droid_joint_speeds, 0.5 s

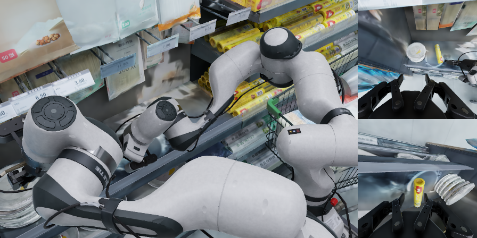R joints 141 -75 -109 -122 -123 141 -82, 534 87 87, 45 43 -78, -17 90 40, 64. L joints -144 70 147 -165 -40 126 26, 367 325 364, 49 12 -86, 9 -99 -9, 71. Camera -264 384 1052, 58 -45 -68, -61 -79 0

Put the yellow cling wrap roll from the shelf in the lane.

[0.12, -0.07, -0.03, 0.09, -0.15, -0.07, 0.14, 0.28, 0.00, 0.00, 0.00, 0.00, 0.00, 0.00, 0.00, 0.19]
